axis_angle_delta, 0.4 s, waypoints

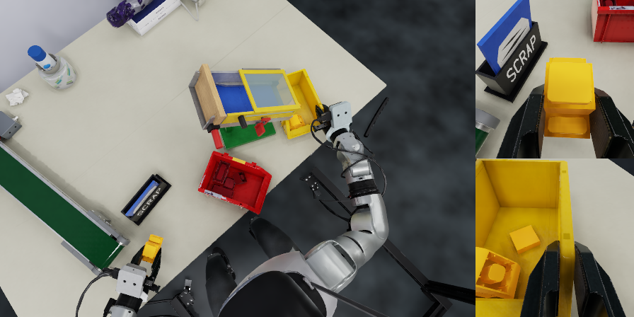R 282 -432 62, 90 -28 -32, -29 -96 1, 10. L 233 142 113, 57 -70 -43, -80 -60 -7, 29. Camera 136 -33 823, 21 -16 -96, -60 -80 0

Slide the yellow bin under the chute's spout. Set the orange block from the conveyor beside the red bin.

right position: -0.3 -0.3 0.0; rotation: 0.56 -0.28 -0.78 1.7; gripper: 0.0
left position: -1.7 -4.0 -5.1; rotation: 0.19 0.44 -0.88 12.2; gripper: 0.0
